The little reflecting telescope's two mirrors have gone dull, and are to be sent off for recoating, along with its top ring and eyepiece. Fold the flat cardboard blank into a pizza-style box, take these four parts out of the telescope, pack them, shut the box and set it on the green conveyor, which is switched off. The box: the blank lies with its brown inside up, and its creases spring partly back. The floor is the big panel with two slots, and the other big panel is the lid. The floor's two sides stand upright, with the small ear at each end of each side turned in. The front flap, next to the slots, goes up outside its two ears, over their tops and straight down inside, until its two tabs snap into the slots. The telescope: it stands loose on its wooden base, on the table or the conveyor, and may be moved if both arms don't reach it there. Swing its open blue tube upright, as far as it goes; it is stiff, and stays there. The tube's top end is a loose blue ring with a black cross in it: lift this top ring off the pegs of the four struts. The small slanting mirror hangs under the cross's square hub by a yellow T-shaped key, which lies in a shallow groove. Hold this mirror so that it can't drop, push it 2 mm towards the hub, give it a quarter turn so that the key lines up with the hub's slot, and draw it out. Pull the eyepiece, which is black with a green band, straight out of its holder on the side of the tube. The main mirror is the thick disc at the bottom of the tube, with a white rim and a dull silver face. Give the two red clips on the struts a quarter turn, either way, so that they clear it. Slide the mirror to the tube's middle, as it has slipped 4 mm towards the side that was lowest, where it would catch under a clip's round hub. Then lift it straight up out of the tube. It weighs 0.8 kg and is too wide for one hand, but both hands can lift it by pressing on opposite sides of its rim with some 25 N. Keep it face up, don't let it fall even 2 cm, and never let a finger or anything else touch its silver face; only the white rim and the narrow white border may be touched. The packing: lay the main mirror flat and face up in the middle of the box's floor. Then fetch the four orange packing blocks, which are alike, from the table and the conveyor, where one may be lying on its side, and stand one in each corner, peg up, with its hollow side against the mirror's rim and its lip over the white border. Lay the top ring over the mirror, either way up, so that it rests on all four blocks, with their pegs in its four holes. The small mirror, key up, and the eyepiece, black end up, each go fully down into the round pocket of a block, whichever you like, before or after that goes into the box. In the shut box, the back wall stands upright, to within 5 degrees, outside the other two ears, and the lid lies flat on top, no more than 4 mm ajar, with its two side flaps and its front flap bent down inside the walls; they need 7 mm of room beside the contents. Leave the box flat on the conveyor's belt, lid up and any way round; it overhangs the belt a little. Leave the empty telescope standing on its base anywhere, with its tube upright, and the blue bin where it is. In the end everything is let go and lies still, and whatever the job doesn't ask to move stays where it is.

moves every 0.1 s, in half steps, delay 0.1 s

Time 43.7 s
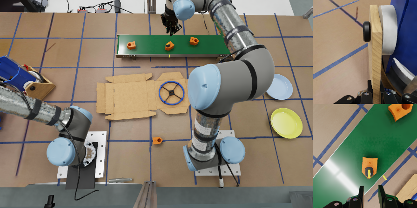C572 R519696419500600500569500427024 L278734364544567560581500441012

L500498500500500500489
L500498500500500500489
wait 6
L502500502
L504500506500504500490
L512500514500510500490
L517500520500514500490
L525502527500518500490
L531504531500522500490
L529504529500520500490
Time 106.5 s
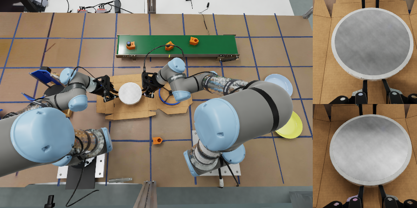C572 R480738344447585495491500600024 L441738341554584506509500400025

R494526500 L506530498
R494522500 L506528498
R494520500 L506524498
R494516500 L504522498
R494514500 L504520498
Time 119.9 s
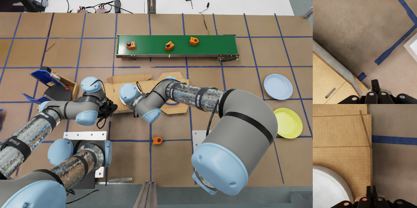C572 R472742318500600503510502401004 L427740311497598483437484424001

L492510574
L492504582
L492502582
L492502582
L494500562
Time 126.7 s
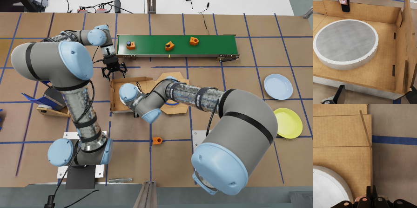C572 R472742318500600502510502401004 L439743364518565427405492469088

L496476498487496548500
L504480496489490546500
L512484494491486542500
L524488497493482534500
L534490497495482526500
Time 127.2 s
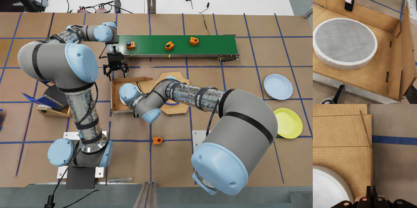C572 R472742318500600502510502401004 L440739363506564423412467465088

L542494499500482518500
L548498501502484510500
L548504503508480500500
L544508505514478492500
L532508503512482490500
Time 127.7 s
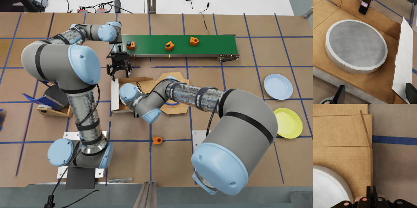C572 R472742318500600502510502401004 L446739363510565425417463458088

L520506503510486492500
L510504502506492496500
L504502502504496498500
hold
hold
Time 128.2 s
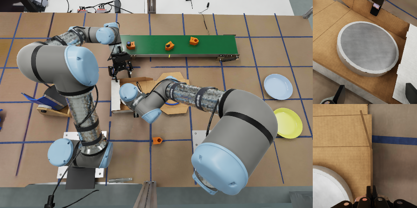C572 R472742318500600502510502401004 L449740364516568428419468452088

hold
hold
hold
hold
R500500500500500500540
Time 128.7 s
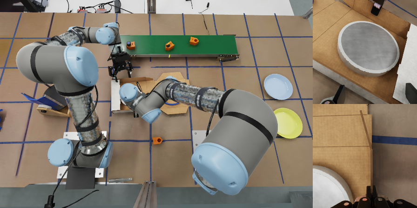C572 R472742318500600502510502401004 L449740364516568429419468451088

R500500500500500500540
R500500500500500500540
R500500500500500500540
R500500500500500500525
R500500500500500500509
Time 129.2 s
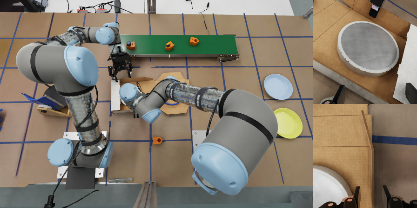C572 R472742318500600502510502401044 L449740364516568429419468451088

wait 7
R500474500
R500450500
R496428504500496500500
R494414506500490500500
R481420519500470500500
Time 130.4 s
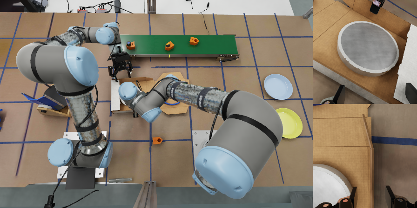C572 R471735318500600502512502401044 L449740364516568429419468451088

R469430529500452500500
R453448547498426500500
R438462560498404500500
R424474568498386498500
R414484572498374498500
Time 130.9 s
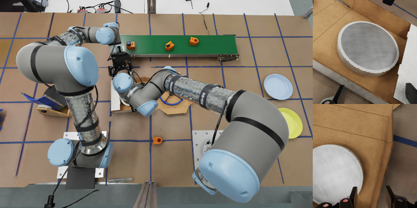C572 R464727325500600502550501413044 L449740364516568429419468451088

R400490567500368498500
R390496561500366498500
R379500551500364498500
R371504542498362498500
R373506535498372498500
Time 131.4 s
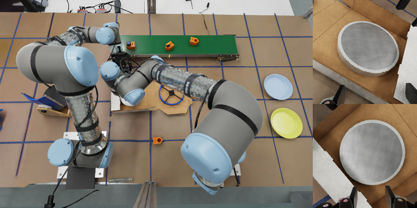C572 R449726334500600501591501460044 L449740364516568429419468451088

R379508529498380498500
R411508518498414498500
R442506510500444500500
R468504505500468500500
R484504502500484500500
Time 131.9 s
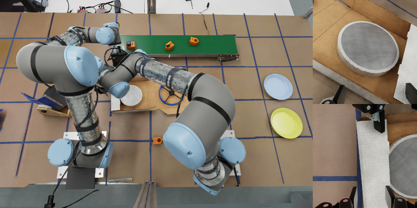C572 R435727337500600501600500508044 L449740364516568429419468451088

R492502500500492500500
R496502500
hold
hold
hold
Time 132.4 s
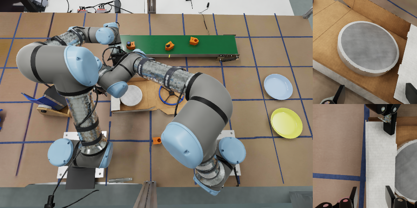C572 R434727337500600501599500511044 L449740364516568429419468451088

hold
R502510498
R502520498
R502530498
R504536498
R504540498
R504542498
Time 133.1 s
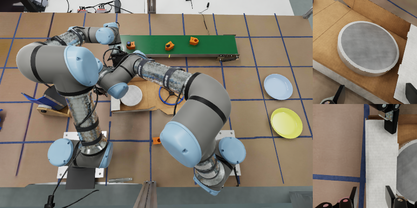C572 R434730337500600501599500511044 L449740364516568429419468451088

R502542498
R502542500
R498542500
R496542500
R494542500
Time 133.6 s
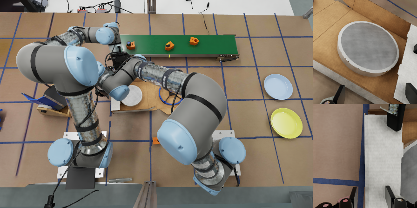C572 R434737337500600501599500511044 L449740364516568429419468451088

R494542498
R494542498
R494542498
R494532498
R496522498
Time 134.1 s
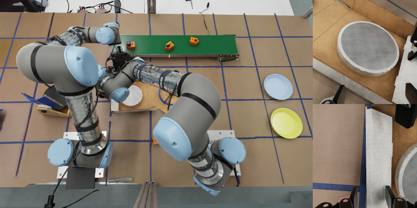C572 R433743337500600501599500511044 L449740364516568429419468451088

R498514500
R500508500
R500504500
hold
R502502500500500500460
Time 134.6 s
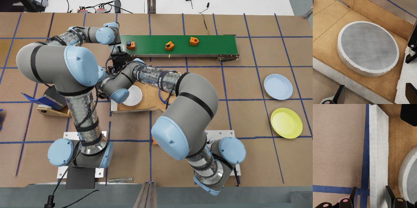C572 R433744337500600501599500511044 L449740364516568429419468451088

R504500500500500500460
R506500500500500500460
R508498500
R506496502500500500473 L500486512
R508496502500500500488 L499474522
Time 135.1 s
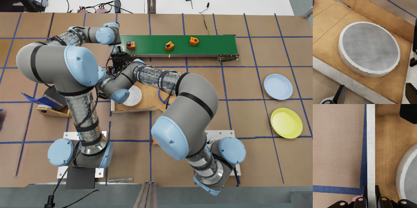C572 R434745336500600500599500511010 L449739364516568429419468451088

R506494504500500500490 L497450544
R506494504500500500490 L494432562
R504494504500500500490 L492428566
R504496504 L492432564
R502496504 L495450546
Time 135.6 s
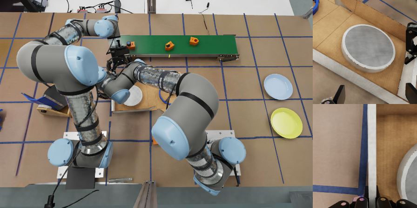C572 R434745337500600500599500511010 L448731371516568429419468451088

R500496502 L495468530
R500496502 L498482516
L498492508
L498498504
hold
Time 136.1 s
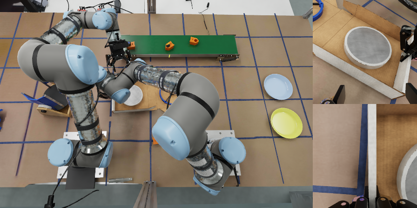C572 R434744337500600500599500511010 L448727375516568429419468451088

hold
L500504498
hold
hold
hold
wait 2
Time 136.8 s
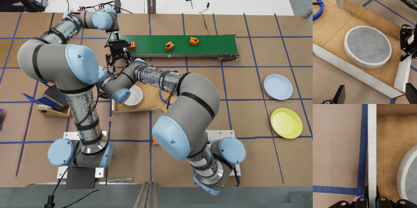C572 R434744337500600500599500511010 L448728375516568429419468451088

hold
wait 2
R500500498500500500516 L500498500500500500460
R500500498500500500516 L500498500500500500460
R500500498500500500516 L500498500500500500460
R500500498500500500516
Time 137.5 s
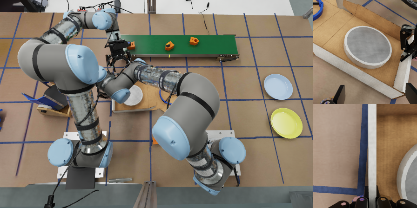C572 R434744337500600501599500511020 L448728375516568428419468451076

R500502498500500500506 L500498502500500500460
L502498502500500500460
L502498502500500500460
L500500500500500500460
L500502500500500500461
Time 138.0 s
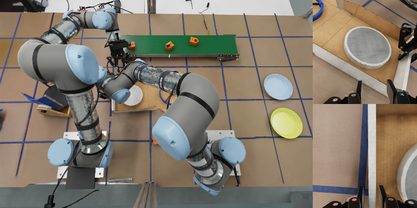C572 R434744337500600501599500511026 L448727375516568429419468451026

L500502500500500500475
L500502500500500500489
L500502500500500500493
hold
hold
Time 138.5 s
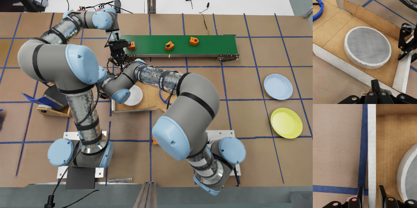C572 R434744337500600501599500511026 L448727375516568429419468451001

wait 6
R500478500
R500458500
R500424500 L512484494512480510500
R500396502 L522470489525462523500
R500390502 L532454485537444533500
R500392500 L538444483547432539500
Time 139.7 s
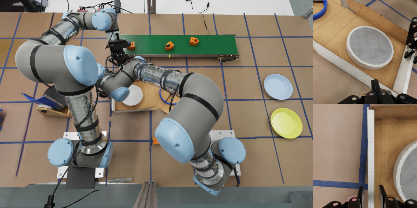C572 R434734337500600500599500511026 L450725374519575437428466439001

R500420500 L532454485537446531500
R500446500 L522468491527462521500
R500468500 L512480494516478512500
R500482500 L506488498508488506500
R500490500 L504494500504494502500
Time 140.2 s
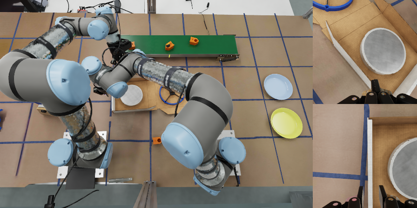C572 R434726337500600500599500511026 L453721372521585451445468422001

L502496500
hold
R500504500
R500506500
R500506500
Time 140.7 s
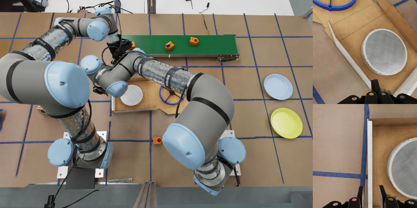C572 R434725337500600501599500511026 L453720372521585452447469421001

R500506500
R500506500
R500506500
R500504500
hold
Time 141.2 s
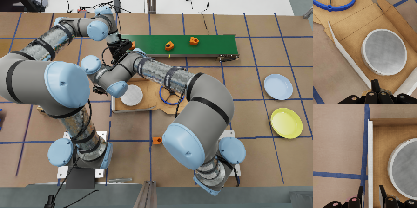C572 R434726337500600501599500511026 L453720372521585452446469421001

hold
hold
hold
hold
R524498489502482498474 L520510493512482512500
R551500477504464496474 L542520487525466523500
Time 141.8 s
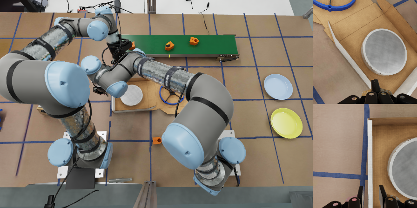C572 R435726337500600501599499513026 L454721372521586453449469420001

R593500457506432494474 L579534482541442537500
R628500441508406492490 L607544483553426545500
R652500430510386492491 L634548500555422548500
R668502425512374490500 L652548516555422544500
R678504423512368490500 L655542532547434537500
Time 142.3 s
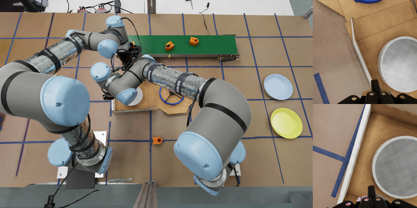C572 R451726329503600505586495552000 L467727371512597479481481404001

R684508423514366490500 L653536542541444531500
R690516429514366488500 L627536537529458523500
R694522435514366488500 L601536533524470517500
R684528447512376490500 L567552522514480508500
R671530455512386490500 L542568511510488504500
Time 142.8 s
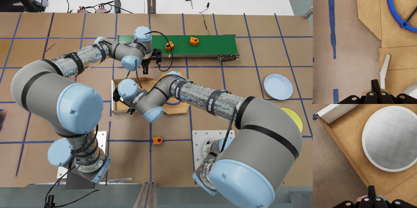C572 R479728319502599514532487594000 L486733377501600498507498400001

R635534468508412492500 L524568499504494502500
R603536477506432494500 L514562486
R566552486504456496500 L509546462
R540568493502474498500 L508530444
R520568505502486500500 L508516428
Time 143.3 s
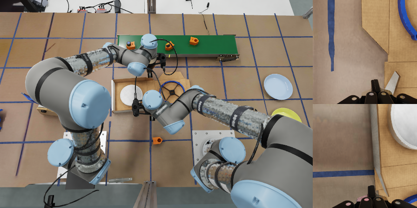C572 R496734315499598517493483598000 L489742375500600499510499400001

R510564514502494500500 L508508418
R503546536 L508500416
R499528554 L508498416
R496516570 L513482448
R492506580 L517468480
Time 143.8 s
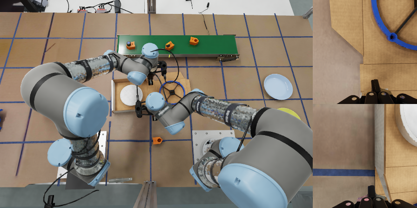C572 R497741319498598518490482598000 L491743363500600499510499400001

R492502584 L511440526
R492500584 L506418560
R503486552 L500410574
R511472520 L494412578
R517444474 L494434558
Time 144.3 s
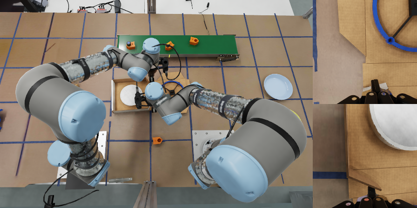C572 R496740330498598518490482598000 L492732370500600499510499400001

R518418440 L495454538
R514414426 L497472522
R510416420 L498484510
R508438440 L500490504
R505460458 L500494502
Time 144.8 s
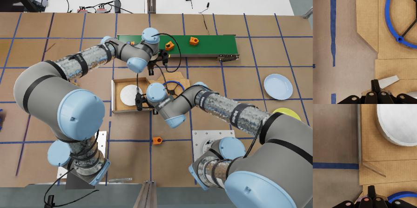C572 R498730321498598518490482598000 L491728374500600499510499400001

R503478476 L500496500
R502490486
R502496494
R502498496
hold
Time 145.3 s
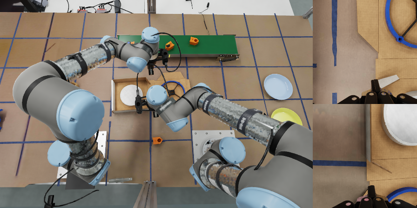C572 R498727318498598518490482598000 L491727374500600500510500400001

hold
hold
hold
hold
R500502488498526502540 L512490518500526500540
R501502476498552504540 L521478535500552500540
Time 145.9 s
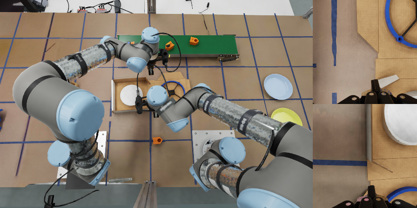C572 R498727318498598518491482598000 L491727374500600500509500400001

R501504460498584508540 L534464557500584500540
R503504448498608510540 L546454573500610500540
R504504438500624512535 L552446583500626500540
R506504434500632512519 L556442590500634500524
R506504432500636512512 L558444592500638500511
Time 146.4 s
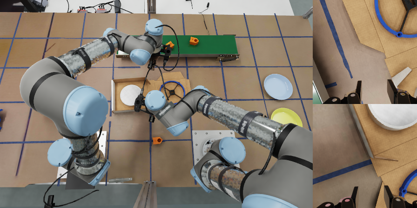C572 R499727310503599517546484587046 L498720385500600500453500412045

R506506432500638512511 L560446592500640500512
R506506430500640512500 L560452592500642500500
R504506430498640512500 L560458592500642500500
R504506430498640512500 L559468594500644500500
R504504430498640514500 L559476594500642500500
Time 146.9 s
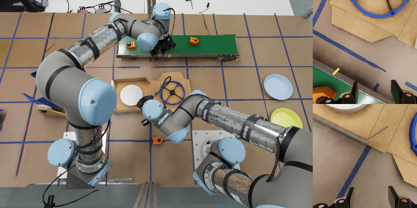C572 R499728301507599513591488540052 L506713398500600500409500460053

R504504430498640514500 L559486594500642500500
R504504430500640512500 L559492594500642500500
R504506430500640512500 L560496592500642500500
R504506430498640512500 L560500592500644500500
R504506430498640512500 L556500586500634500500
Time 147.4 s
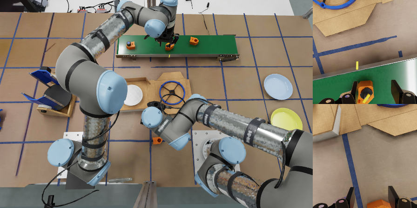C572 R500729290507600507595495469052 L514711412500600500405500533053

R504506430498640512500 L554502582500626500500
R504506430498640512500 L538502559500592500500
R504506430498640512500 L527502539500562500500
R502504434500632512500 L515502520500534500500
R502504438500624512500 L508502508500516500500
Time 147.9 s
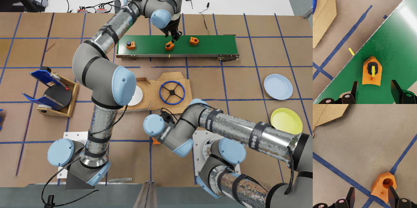C572 R501730280504600501549499413052 L520711422500600500434500575053

R501504454500592508500 L504502504500508500500
R501502470500560506500
R500502482500534504500
R500500492500516502500
R500500496500508502500
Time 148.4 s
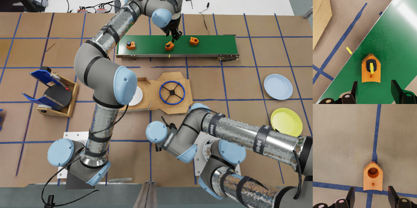C572 R501730274500600501513501401052 L521712423500600500437500578053

hold
hold
hold
hold
hold
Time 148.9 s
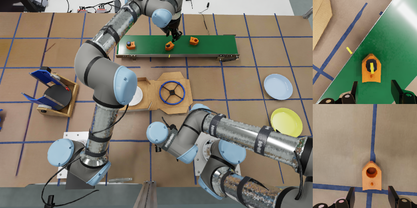C572 R501730274500600501511501401052 L521712423500600500437500577053

R496522498 L502522500500502500500
R494546496 L502544500500504500500
R494568496 L504566502
R494582494 L504582502
R496586496 L502586502
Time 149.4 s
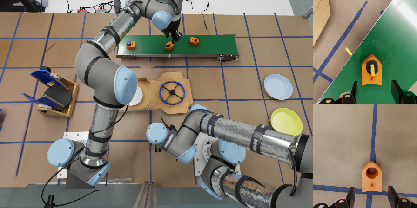C572 R500736274499600501512501401052 L521717423500600500437500578053

R498584496 L502586500
R500564498 L500564500
R500544498 L500544500
R502524498 L500526500
R500512498 L500514500
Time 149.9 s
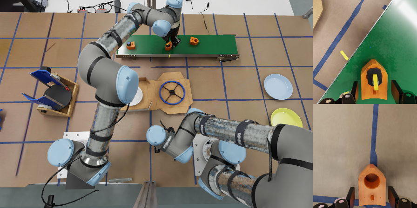C572 R500746274499600501512501401052 L521727423500600500438500578053

R500506498 L500506502
R500504500
hold
L500496500
L500494500
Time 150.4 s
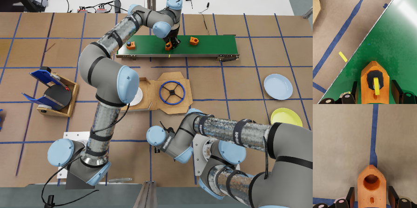C572 R500746273500600501512501401052 L521728423500600500438500578053

L498494500
L500496500
L500496500
L500496500
L500496500
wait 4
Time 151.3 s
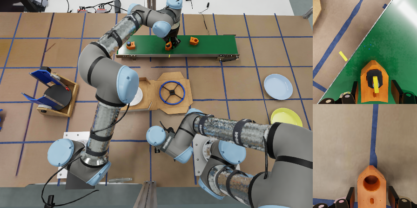C572 R500746273500600501512501401052 L521727423500600500438500578053

hold
R500500500500500500460 L500502500500502500460
R500500500500500500460 L500502500500502500460
R500500500500500500460 L500502500500502500460
hold
R500500500500500500461 L500500500500500500460
